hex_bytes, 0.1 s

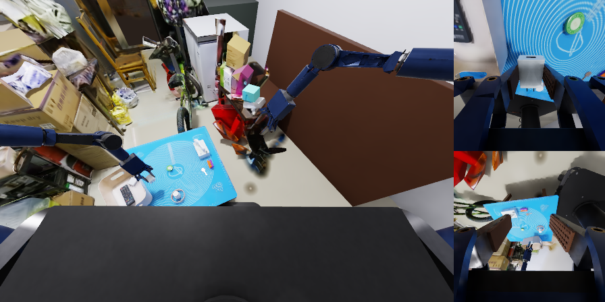R 157 506 457, -39 92 -1, 25 9 -96, 58. L -445 796 326, 22 97 -13, 67 -5 74, 34. Base. Camera 947, 1 84 54, 100 -1 0

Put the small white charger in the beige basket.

8008008008008008003867D66F774D7D57D9730FFF800800800
